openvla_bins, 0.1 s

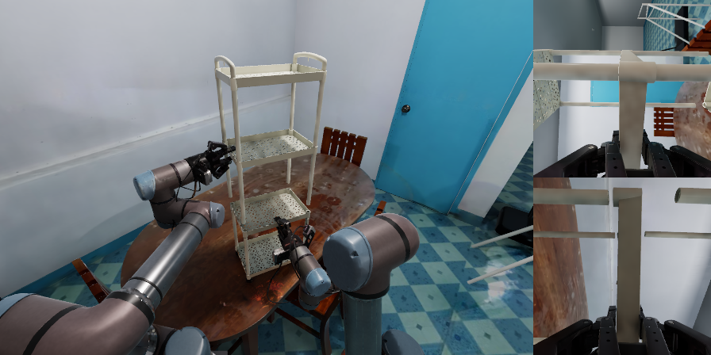R 46 183 983, -38 -50 78, -1 -84 -54, 27. L -116 -85 838, 73 -37 57, 1 84 54, 27. Camera 1005, -1 -84 -54

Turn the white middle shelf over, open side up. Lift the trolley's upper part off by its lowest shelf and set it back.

128 129 130 128 128 128 0 128 128 128 128 128 128 0
